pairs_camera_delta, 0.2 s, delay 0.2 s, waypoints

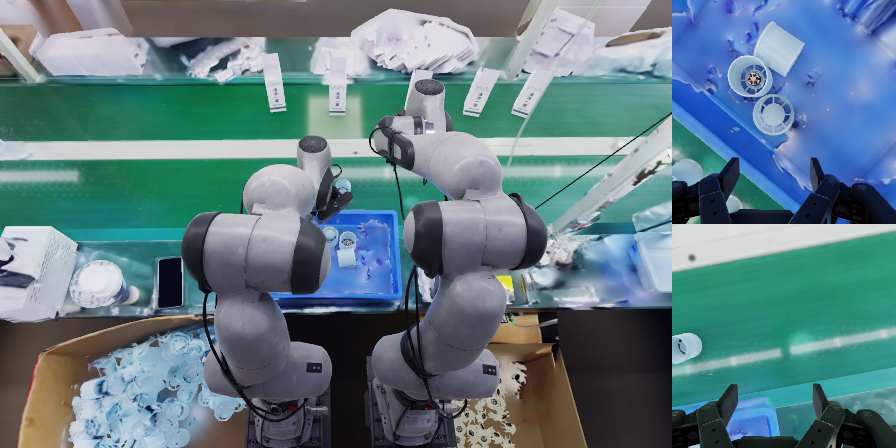R 224 -170 1232, 2 43 90, 99 13 -8, 76. L -52 -24 1241, 1 49 87, -75 58 -31, 72. Camera 1220, 1 -46 -89

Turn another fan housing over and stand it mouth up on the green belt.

R: position x=+3 y=-8 z=+14 rotation rx=-0.6 ry=+0.2 rz=-0.4 grip=-1 | L: position x=+27 y=+25 z=+1 rotation rx=+1.6 ry=+2.3 rz=+6.5 grip=+1
